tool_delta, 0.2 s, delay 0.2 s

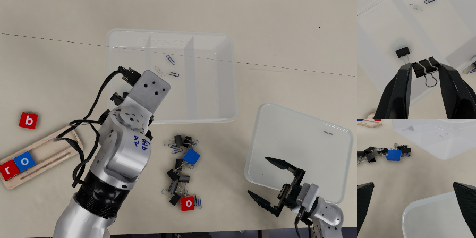R 355 645 -51, -84 20 51, 52 -1 85, 82. L 76 589 87, 31 86 40, 83 -4 -56, 27. Camera 700, 25 96 11, 97 -25 0

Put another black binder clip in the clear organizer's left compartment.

R500500500 L476471562506486498473
